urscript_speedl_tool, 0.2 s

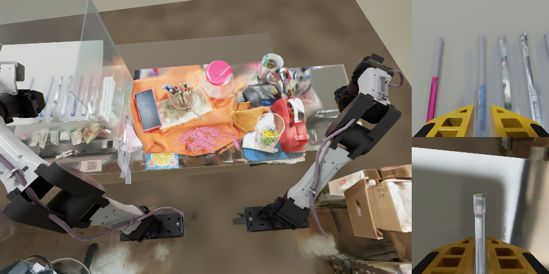R 533 754 429, 23 97 2, 11 0 -99, 8. L -478 504 325, -7 72 69, 100 5 5, 13. Camera 798, -1 93 38, 100 1 0

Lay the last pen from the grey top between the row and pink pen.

speedl(in_tool([0.020, -0.010, -0.156, 0.46, -0.06, -0.01]), a=5) # right
rq_move(255) # right
speedl(in_tool([0.014, 0.028, -0.074, 0.02, 0.07, 0.00]), a=5) # left
rq_move(221) # left
